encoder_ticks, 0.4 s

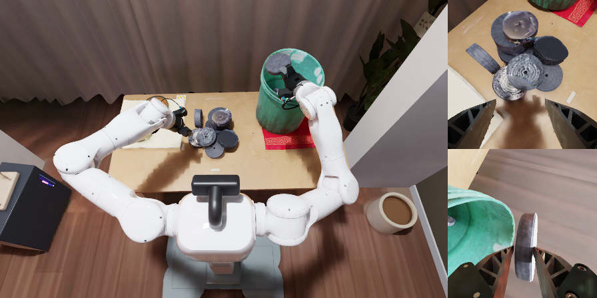R joints -47 -39 78 -106 -37 -11 60, 585 -251 438, 89 32 -33, 19 40 90, 23. L joints -18 -32 27 -103 -86 48 -12, 472 153 201, 30 -36 -88, -77 -63 0, 58. Camera -191 -34 1238, 47 1 -88, 0 -100 -2
1511,1607,2937,847,1630,1921,2726,23,1844,1684,2351,874,1067,2598,1912,58

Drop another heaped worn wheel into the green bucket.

1510,1615,2946,875,1637,1889,2708,0,1844,1684,2351,874,1067,2598,1912,59
